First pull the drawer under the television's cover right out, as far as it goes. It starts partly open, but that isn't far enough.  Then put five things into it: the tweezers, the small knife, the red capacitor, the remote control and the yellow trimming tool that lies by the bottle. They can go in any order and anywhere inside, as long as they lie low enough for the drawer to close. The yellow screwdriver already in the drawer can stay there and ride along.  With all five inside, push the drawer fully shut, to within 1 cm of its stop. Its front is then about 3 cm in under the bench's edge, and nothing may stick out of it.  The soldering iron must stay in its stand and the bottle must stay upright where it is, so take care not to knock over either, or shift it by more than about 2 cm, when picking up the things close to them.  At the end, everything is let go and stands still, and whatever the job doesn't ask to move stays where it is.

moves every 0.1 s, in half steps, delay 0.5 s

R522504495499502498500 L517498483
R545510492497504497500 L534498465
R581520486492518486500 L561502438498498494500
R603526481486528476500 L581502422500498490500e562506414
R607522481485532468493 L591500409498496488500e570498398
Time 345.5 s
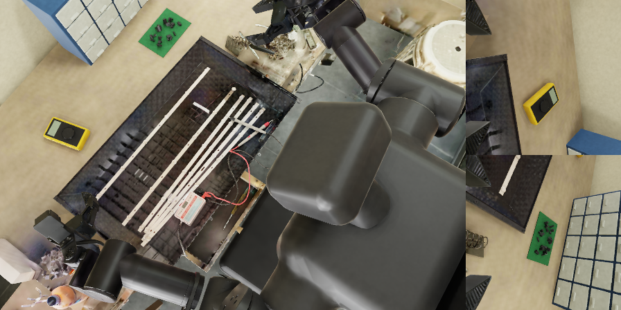C576 R509750423421559518523501597103e601703335 L379757280450561562577498564103e493710218

R606520482484536467493 L596506392491498489500
R602516480485538468489 L600504397496498488490
R600518481485536468491 L602506400496496485490
R597518481485532471494 L605510403495494484481e585470424
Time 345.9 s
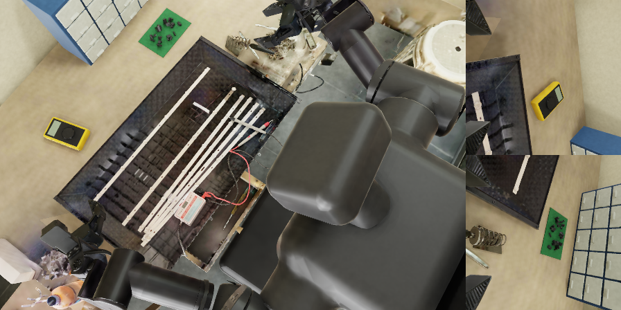C576 R520753421427565522531503595103e605703332 L387755273451562562577496564103e500711212

R596516485487528474500 L607510409497496484485e584462422
R574512490491520482500 L609518402495496484478
R553508493496512488500 L611522406493496482484
R529502497499506496500 L617524419495496481479
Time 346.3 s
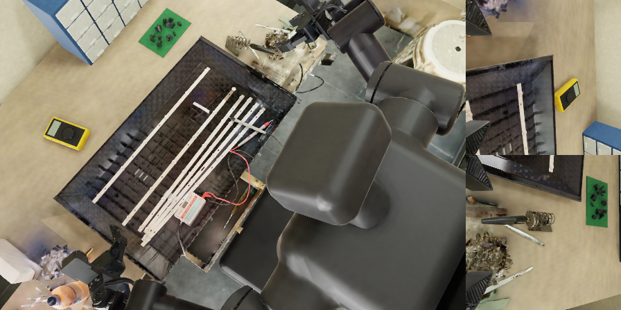C576 R541758417451582529555504583095e609702327 L405754254455566560575491566100e514709196

R513500500 L618528423495494481486e589436454
R504500502 L624534437497494480483e589428457
L629540437494496479489
L631546462495496481490
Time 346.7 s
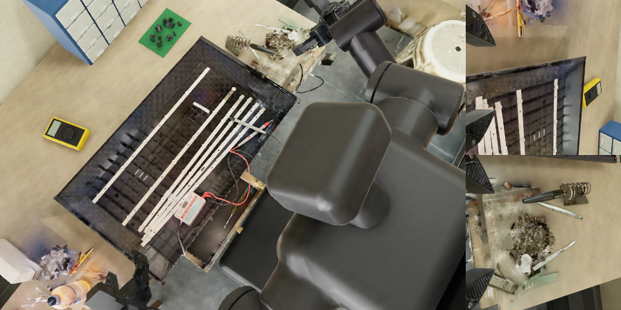C576 R558761414469591528569501572091e611701328 L425756237461572558572484568078e531703184

L633552480498494481494
L631556510498494481500e558434489
L628562523497494480500e542440485
L627562540497498480500
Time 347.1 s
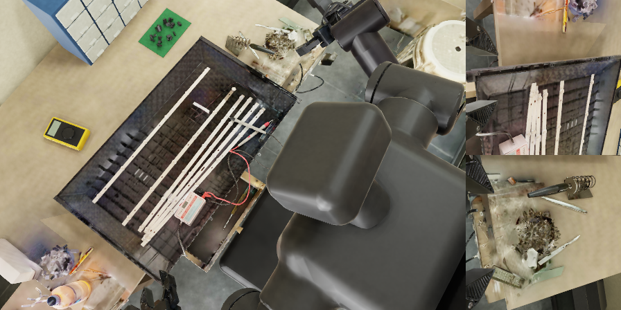C576 R560761414471591528570500571091e611701327 L448761224469577555567477570057e547692177

L617562553498498481500
L611560568500496484500e515484503
L605562570500498484500e506492501
L608564570500500484500
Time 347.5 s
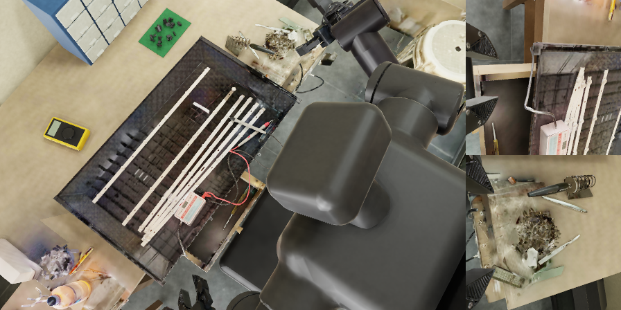C576 R560761414471591529570500571091e611701327 L471771222475581552561471574050e561680177

L600562571501498489500
L586562569501498492500e496516511
L574566564501500494500e485528510
L539554548
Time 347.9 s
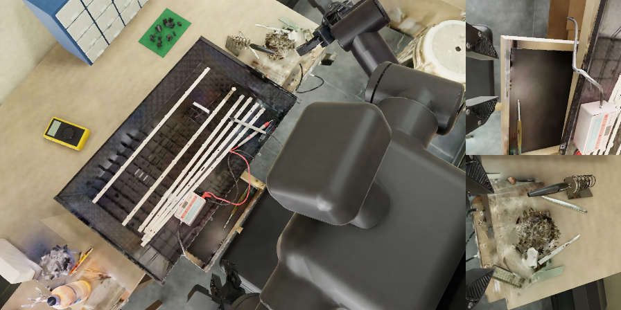C576 R560761414471591529570500571091e611701327 L493783233483585550556467576050e566675177

L519544536
L498522520e479522496
L499506511e484510490
hold
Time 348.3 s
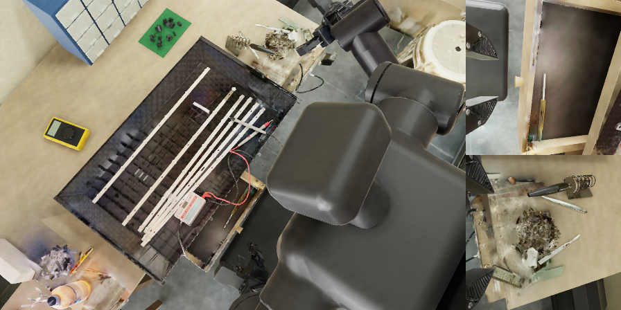C576 R560761414471591529570500571091e611701327 L511796246488586549553463577050e566677180

hold
hold
hold
hold
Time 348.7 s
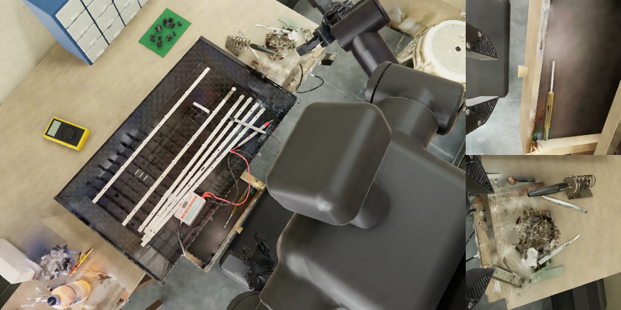C576 R560761414471591529570500571091e611701327 L515803252489586550552463577050e563682181

L491516508
L483532517
L471548528e451550506
L465556536e438558509
L465556533
L471548534
L481536531e456534512
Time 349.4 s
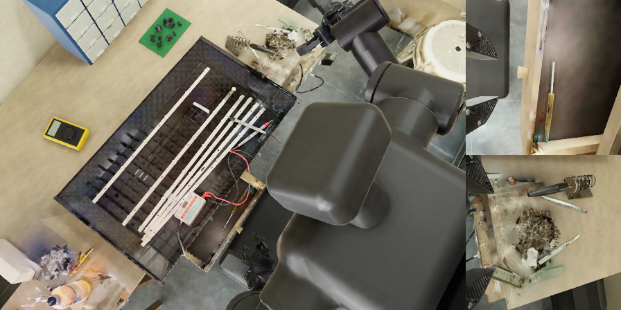C576 R560761414471591529570500571091e611701327 L514805252489586550553463576050e560684181

L488528527e456528502
L492516512500502500460
L497506505500502500460
L498500501500500500460
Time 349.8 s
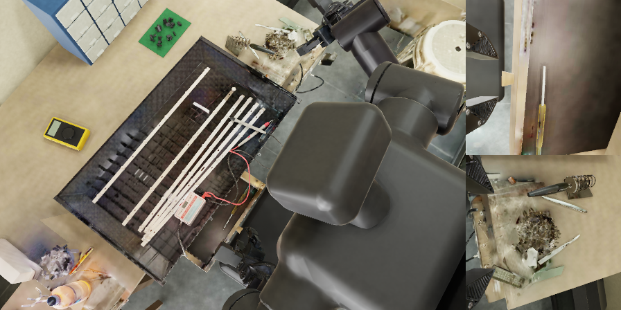C576 R560761414471591529570500571091e611701327 L509816257489586549553463576050e551693183

L499500498500500500477
L499500498500500500477
L499500498500500500477
R514508512500504500500 L517500486
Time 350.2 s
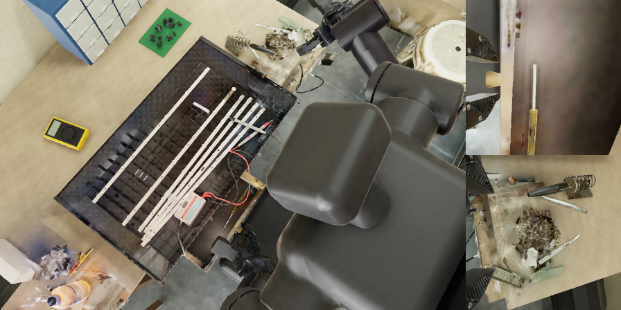C576 R560761414471591529570500571091e611701327 L507820261489586550553462576032e545698185

R529516523500510500500 L534500472
R538522534500526500494 L554502459
R538524541503540500494 L565502453e501474456
R533528541503548503475 L570502449e495474453
R528530539501552504478 L573502447
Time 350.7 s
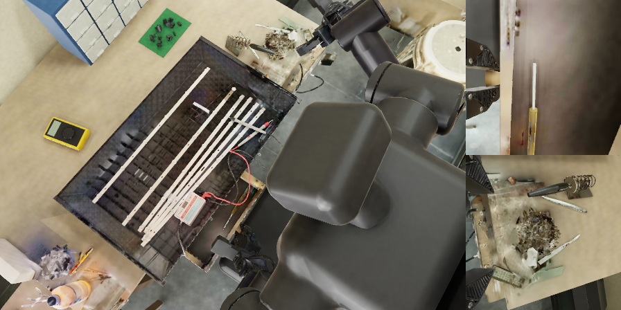C576 R561761414471591529571500571091e611701327 L507820261489586550553462576023e546697184

R522540544500542503475 L566502452
R516548549501530504485 L560502457
R507546538501516502492 L543502468e492488478
R498540522500506503500 L531502478e485494478
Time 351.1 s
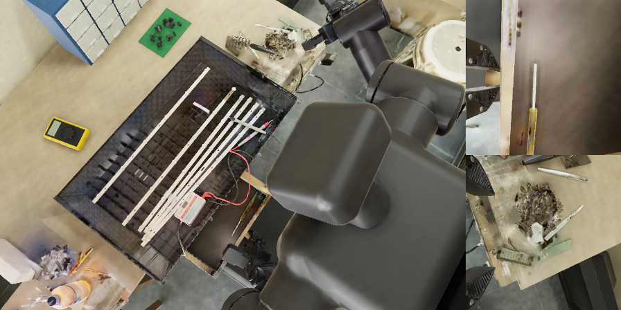C576 R569766421478591535583499555085e604704327 L516820255488585551552462576023e548694180

R494520512 L522502482
R501506504 L520502484
R499496506 L517502486
R498496504 L512502490e494498492
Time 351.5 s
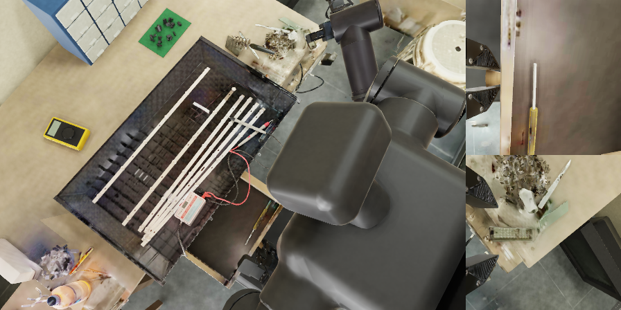C576 R575775429487591540595500532060e591708328 L527820248488585551552462576023e549690176

R500500500 L500500500500500500490
L500500500
hold
hold
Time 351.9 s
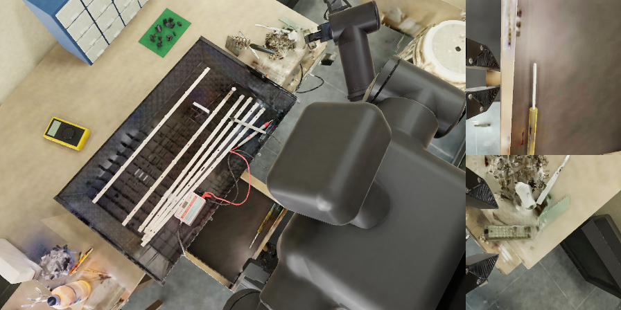C576 R574779431486591540595501531058e588708329 L530820246488585551553462576023e548689173

hold
hold
hold
R497516512500498500500 L500500500500500500522
